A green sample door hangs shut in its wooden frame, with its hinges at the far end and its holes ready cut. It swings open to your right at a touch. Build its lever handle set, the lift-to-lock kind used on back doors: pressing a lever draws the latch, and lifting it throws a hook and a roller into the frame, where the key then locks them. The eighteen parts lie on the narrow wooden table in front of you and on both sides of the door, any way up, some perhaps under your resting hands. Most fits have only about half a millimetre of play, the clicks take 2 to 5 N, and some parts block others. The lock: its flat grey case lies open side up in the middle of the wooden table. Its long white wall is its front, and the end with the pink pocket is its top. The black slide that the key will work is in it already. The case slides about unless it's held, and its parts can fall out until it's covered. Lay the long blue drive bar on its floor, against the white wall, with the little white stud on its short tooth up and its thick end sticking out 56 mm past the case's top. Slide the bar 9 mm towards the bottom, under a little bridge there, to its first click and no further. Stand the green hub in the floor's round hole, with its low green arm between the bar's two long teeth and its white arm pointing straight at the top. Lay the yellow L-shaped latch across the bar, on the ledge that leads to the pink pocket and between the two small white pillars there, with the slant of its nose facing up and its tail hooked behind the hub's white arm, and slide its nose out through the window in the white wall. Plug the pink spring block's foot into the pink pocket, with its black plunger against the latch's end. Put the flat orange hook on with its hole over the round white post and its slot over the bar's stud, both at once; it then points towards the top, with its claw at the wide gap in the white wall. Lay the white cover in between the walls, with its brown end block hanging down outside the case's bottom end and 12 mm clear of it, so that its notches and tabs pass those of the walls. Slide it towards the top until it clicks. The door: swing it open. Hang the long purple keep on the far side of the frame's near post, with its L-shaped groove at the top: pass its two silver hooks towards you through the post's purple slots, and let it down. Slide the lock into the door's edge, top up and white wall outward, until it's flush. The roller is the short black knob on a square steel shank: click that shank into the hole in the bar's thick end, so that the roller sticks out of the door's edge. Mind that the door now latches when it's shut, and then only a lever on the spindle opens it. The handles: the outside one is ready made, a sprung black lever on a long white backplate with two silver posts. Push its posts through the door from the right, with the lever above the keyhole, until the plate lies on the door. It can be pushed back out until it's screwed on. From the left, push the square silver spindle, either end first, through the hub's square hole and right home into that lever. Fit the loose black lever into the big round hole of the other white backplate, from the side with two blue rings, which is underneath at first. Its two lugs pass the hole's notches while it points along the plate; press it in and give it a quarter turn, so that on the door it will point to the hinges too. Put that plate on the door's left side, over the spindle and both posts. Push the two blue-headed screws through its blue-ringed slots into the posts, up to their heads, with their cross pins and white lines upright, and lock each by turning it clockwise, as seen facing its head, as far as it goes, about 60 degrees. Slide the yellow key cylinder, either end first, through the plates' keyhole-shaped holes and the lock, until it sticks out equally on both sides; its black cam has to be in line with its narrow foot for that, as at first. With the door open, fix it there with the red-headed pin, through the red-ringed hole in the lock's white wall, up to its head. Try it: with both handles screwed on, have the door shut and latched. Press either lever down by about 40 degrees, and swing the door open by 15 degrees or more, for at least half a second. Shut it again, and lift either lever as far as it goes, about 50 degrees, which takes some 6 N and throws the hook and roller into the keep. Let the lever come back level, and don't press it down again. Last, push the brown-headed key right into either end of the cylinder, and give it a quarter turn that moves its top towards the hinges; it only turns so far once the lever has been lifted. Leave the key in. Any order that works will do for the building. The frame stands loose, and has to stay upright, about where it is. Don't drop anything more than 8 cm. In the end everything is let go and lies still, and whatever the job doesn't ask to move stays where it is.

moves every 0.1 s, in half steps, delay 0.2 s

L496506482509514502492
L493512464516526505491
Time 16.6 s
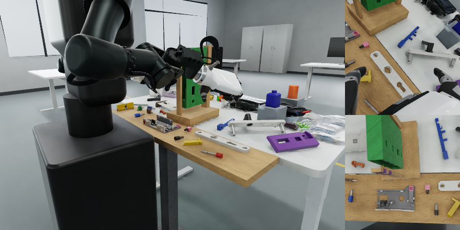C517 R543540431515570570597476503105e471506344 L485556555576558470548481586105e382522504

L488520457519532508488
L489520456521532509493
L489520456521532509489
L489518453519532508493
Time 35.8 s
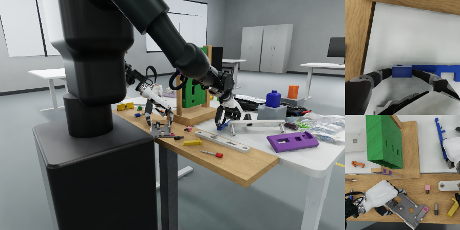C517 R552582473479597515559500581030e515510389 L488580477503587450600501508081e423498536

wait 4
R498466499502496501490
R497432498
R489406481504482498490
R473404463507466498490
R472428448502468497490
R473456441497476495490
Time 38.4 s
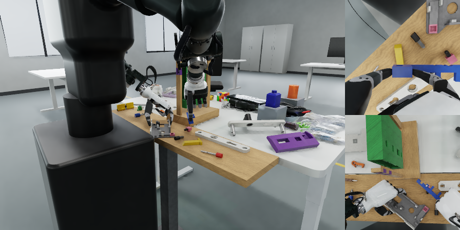C517 R516562437495600493498507600030e516487351 L488580477503587450600501508081e423498536

R451504494502496507490
R438508497504496511490e503496500
R425508502506496515490e503500502
R462498506505498507490
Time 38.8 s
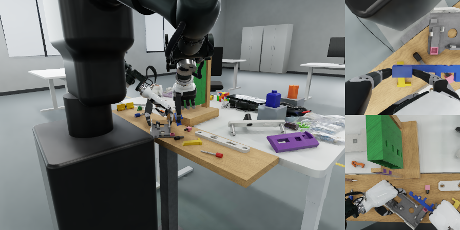C517 R504563435491599494493505600030e514487349 L488580477503587450600501508081e423498536

R459508506504500511490
R449518506503500515490
R448520505503500515490
R457514507503500512490e506512512
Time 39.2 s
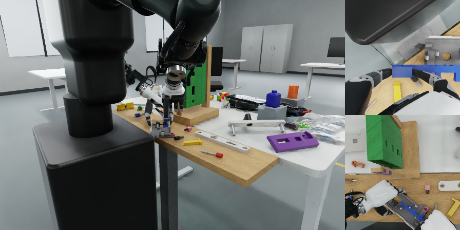C517 R493565435483598497492502600030e514488350 L488580477503587450600501508081e423498536

R466512504501500511490e512504514
R493512509
R499516507
R498516503
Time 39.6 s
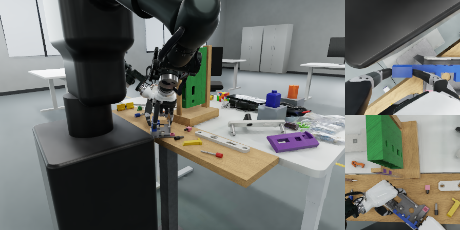C517 R485568436474597497491500600030e514491351 L488580477503587450600501508081e423498536

R496514502
R496512502e511500511
R496512502500502503490e514498514
R508508509
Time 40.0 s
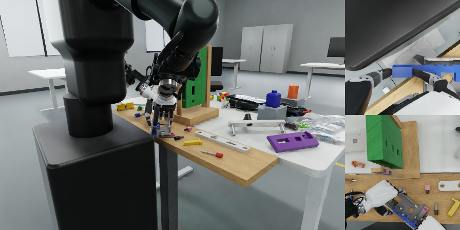C517 R484572436474597497491500600030e513493352 L488580477503587450600501508081e423498536

R503510505
R500506503
hold
Re509494507
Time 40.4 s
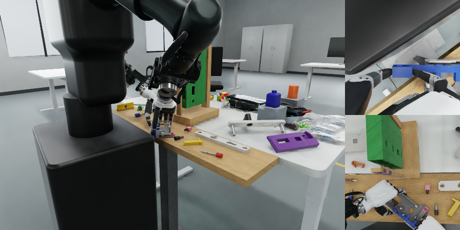C517 R484574436474596498492500600030e515493354 L488580477503587450600501508081e423498536

Re509494507
R505498504
hold
hold
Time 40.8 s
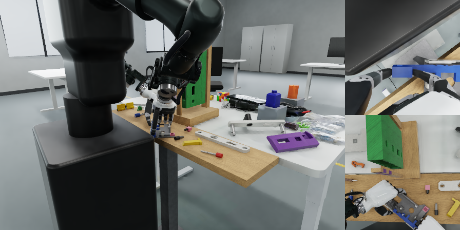C517 R484574436474596498492500600030e516493355 L488580477503587450600501508081e423498536

hold
hold
hold
hold
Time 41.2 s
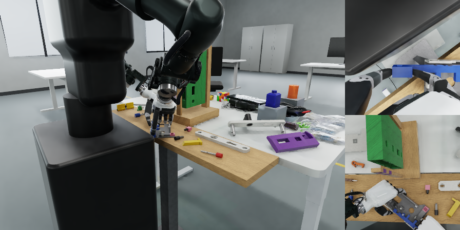C517 R484574436474596498492500600030e516493355 L488580477503587450600501508081e423498536

hold
R500504500
R500510500
R499512502
R496510502
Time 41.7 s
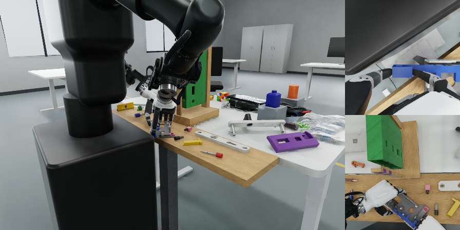C517 R484574436474596498492500600030e516493355 L488580477503587450600501508081e423498536

R495510503e510502513
R495512503e512502517
R503510510
R501506506
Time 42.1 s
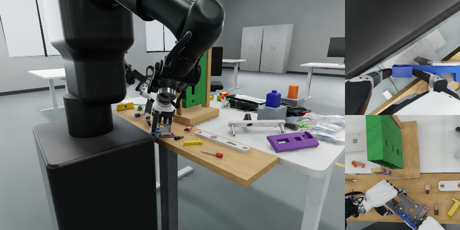C517 R483577436473596498492500600030e516493356 L488580477503587450600501508081e423498536

R496504505
R494504508
R495504506e507502513
R498502503e510498510
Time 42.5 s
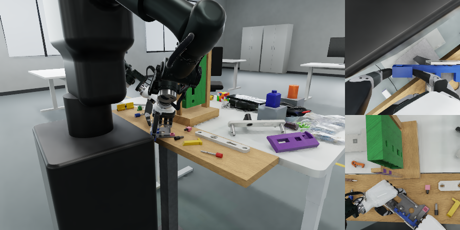C517 R484578437474596498493500600030e517494358 L488580477503587450600501508081e423498536

R501498506
hold
hold
hold
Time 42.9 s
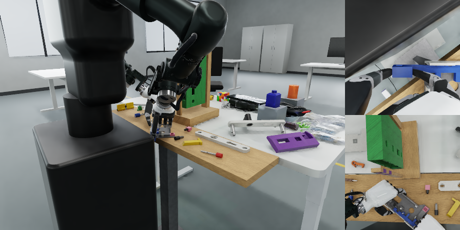C517 R483578437474596498492500600030e518494359 L488580477503587450600501508081e423498536

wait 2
R500502500
R500504500
R500504500
R497504500
R498506499
R500506500e510496513
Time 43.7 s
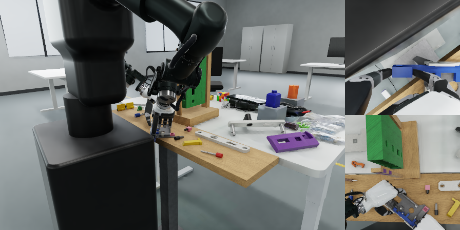C517 R483579438474596498492500600030e518494360 L488580477503587450600501508081e423498536

R500506500e512496514
R500500500
R500500500
hold
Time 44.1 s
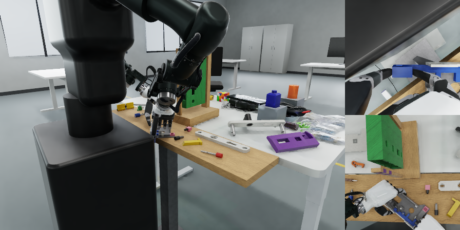C517 R483580437474596498492500600030e519494361 L488580477503587450600501508081e423498536

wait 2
R500502500
R500504500
R500504500
hold
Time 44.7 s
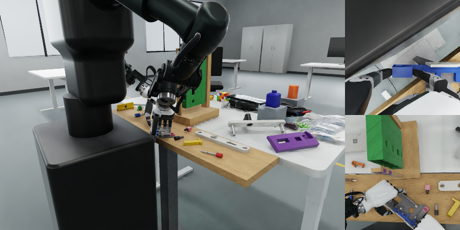C517 R483580437474596498492500600030e520494362 L488580477503587450600501508081e423498536

Re507498508
Re507498508
hold
hold
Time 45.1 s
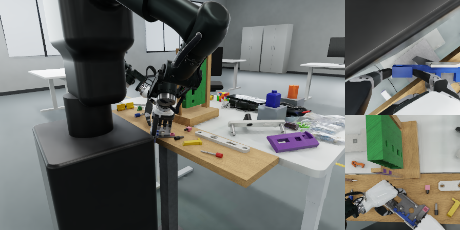C517 R483580438474596498492500600030e520494362 L488580477503587450600501508081e423498536

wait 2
R499500502
R499500504
R499500507
R499498507
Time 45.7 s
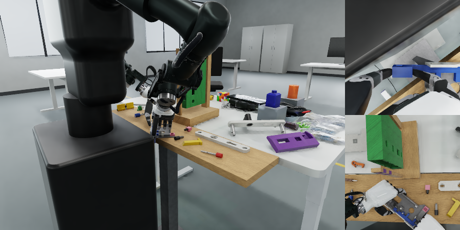C517 R483580438474596498492500600030e520494363 L488580477503587450600501508081e423498536

R501498508
R500498510
R500500510e509500517
R500500510e509500517
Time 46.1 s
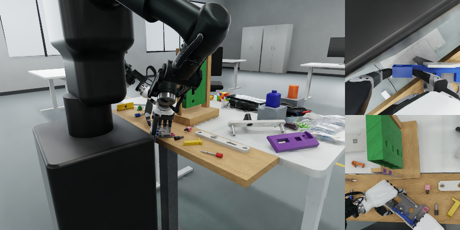C517 R483580439474596498492500600030e521494364 L488580477503587450600501508081e423498536

R501498508
R499500504
hold
hold
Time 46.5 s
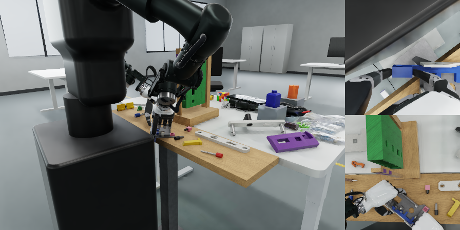C517 R483580440474596498492500600030e522494365 L488580477503587450600501508081e423498536

hold
R500500500
R500500500500500500514
R500500500500500500510
R500500500500500500509
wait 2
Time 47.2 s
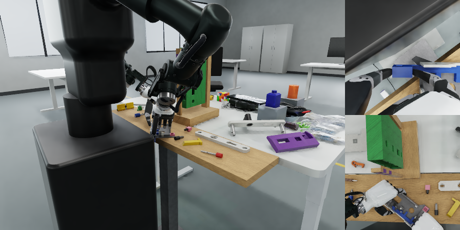C517 R483580440474596498492500600031e522494366 L488580477503587450600501508081e423498536

hold
R500500500500500500507
R500500500500500500507
R500500500500500500505
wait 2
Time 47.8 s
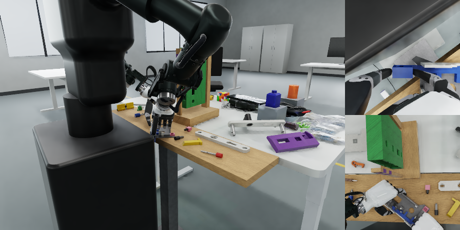C517 R483580440473596498492500600032e522494366 L488580477503587450600501508081e423498536

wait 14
L500500500500500500520
L500500500500500500520
L500500500500500500517
L500500497500500500505
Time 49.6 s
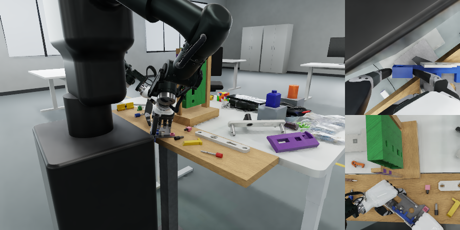C517 R483580440473596498492500600033e522494366 L488580477503587450600501508084e423498536

hold
L498498496
L500498497
hold
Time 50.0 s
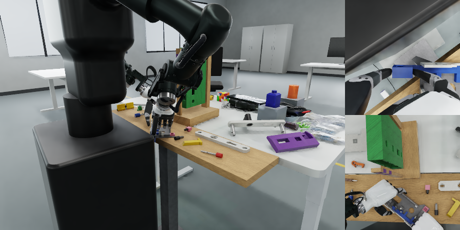C517 R483580440474596498492500600033e522494366 L488581477503587451600501508089e423498536

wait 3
R500490500 L500490503
R500480500 L501478506
R511468496 L496462518
R521460493 L493452525
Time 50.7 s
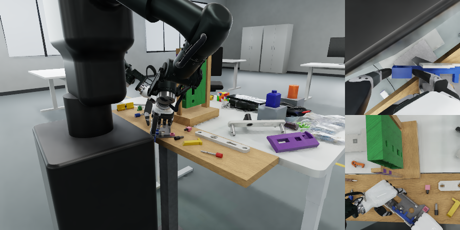C517 R482579440473596498492500600033e522493365 L488579477503587451600501508089e423497537

R546480487 L483462545504496501500
R565502485500496497500 L473474557507492501500
R579514481 L466482565507490501500
R579514483 L468486564506490502460
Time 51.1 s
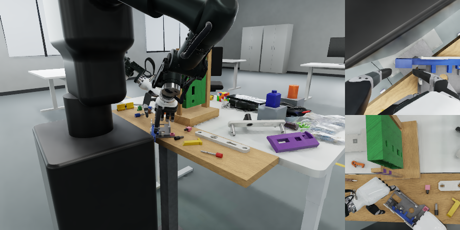C517 R487574439472596498491499600033e524488363 L485572484504588452599501510089e419490541

R578516482500498497500 L466490565506492502460
R578514482 L468490564506492502476
R578514482498498496500 L466494565506490502500
R578514482498496496500 L468494564506490502500
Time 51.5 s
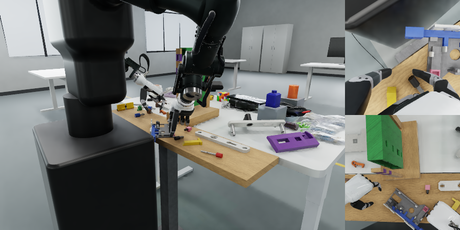C517 R501576436473596498489499599033e525484362 L478569497506590457599501517051e410484546

R576512484 L466496565506492502500
R547508492 L466498565507492501500
R517504498 L467500568509490502500
L465502567508490503500
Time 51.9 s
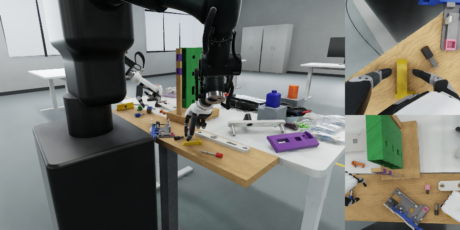C517 R515579433475597497487500599033e526483363 L472568510508592461597501523049e402478548

L465506564506490502500
L465508567506490502500
L464510566508490503500
L464514566508490503500
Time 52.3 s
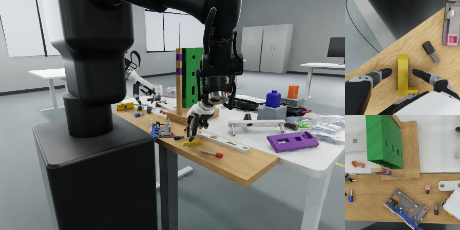C517 R516579433475597497487500599033e527483364 L466568524509594467596501529049e396473548

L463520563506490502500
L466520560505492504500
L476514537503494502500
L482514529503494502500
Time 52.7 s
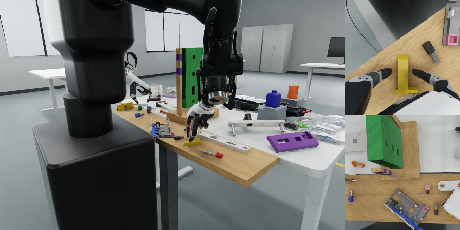C517 R516579433475597497487500599033e527483364 L460571537510595472594500535049e391471548

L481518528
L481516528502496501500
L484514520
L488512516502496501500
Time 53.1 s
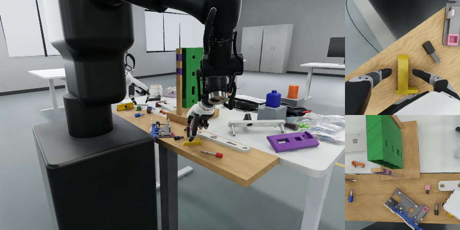C517 R516579433475597497487500599033e527483364 L456573544510596474592500538049e390471548

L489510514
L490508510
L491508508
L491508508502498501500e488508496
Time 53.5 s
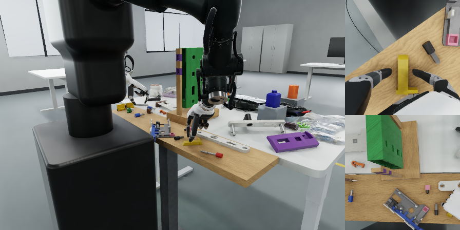C517 R516579433475597497487500599033e527483364 L454575547511596476592500540049e390472548

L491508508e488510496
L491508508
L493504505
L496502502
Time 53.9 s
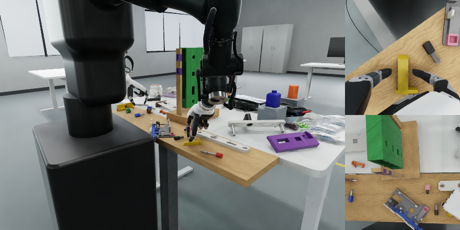C517 R516579433475597497487500599033e527483364 L453576549511597477591500540049e388473547

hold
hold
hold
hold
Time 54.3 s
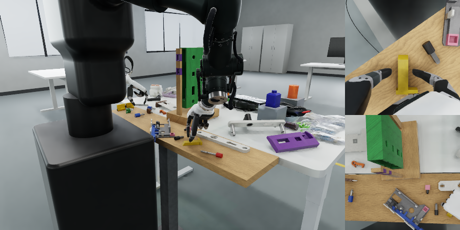C517 R516579433475597497487500599033e527483364 L453576549510597477591500540049e388473547

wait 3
L487474487500494500500
L473446476500490500500
L463458463501486498500
L461484462501486498500
L461502459499488502500
L477502477499492502500
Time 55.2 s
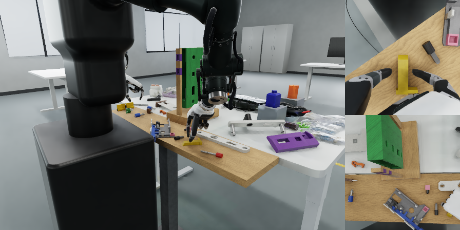C517 R516579433475597497487500599033e527483364 L447570545513597479588499548049e383468546

L485510483500494500500
L487516487
L485520483497496500500e488522493
L489518489e483520492
